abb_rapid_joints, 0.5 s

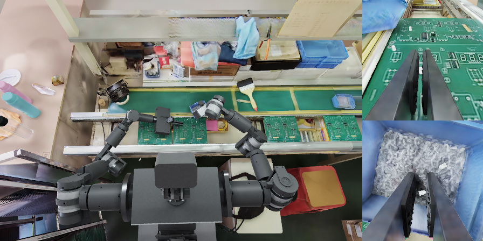R joints 155 -90 29 72 49 -91 -157, 490 -158 146, 23 17 -96, 59 -81 0, 9. L joints -113 -99 124 -72 -65 62 68, 419 -31 125, -2 -91 -41, -100 2 1, 3. Camera -28 -3 1302, 37 -3 -93, -2 -100 2
T_ROB_R: MoveAbsJ [154.6,-89.8,29.1,71.7,48.9,-91.0,-157.4], vmax, fine, tool0;
T_ROB_R: g_MoveTo 9.1;
T_ROB_L: MoveAbsJ [-113.0,-98.9,124.2,-72.1,-64.9,62.4,67.8], vmax, fine, tool0;
T_ROB_L: g_MoveTo 2.7;

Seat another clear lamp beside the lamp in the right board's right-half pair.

T_ROB_R: MoveAbsJ [157.1,-93.9,39.7,69.5,52.3,-101.8,-121.3], vmax, fine, tool0;
T_ROB_R: g_MoveTo 6.6;
T_ROB_L: MoveAbsJ [-115.6,-93.3,127.1,-83.2,-59.1,70.1,11.5], vmax, fine, tool0;
T_ROB_L: g_MoveTo 0.0;
